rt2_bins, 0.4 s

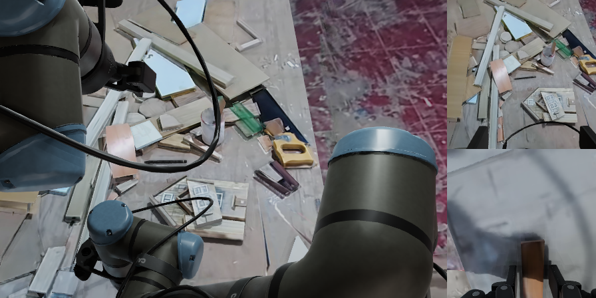R 289 186 17, 0 0 -100, 97 -25 0, 35. L 387 164 535, 56 -3 -83, -9 -99 -3, 87. Camera -113 3 990, 64 -1 -77, -1 -100 0

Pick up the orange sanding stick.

0 128 128 128 128 128 128 255 128 128 128 128 128 128 0
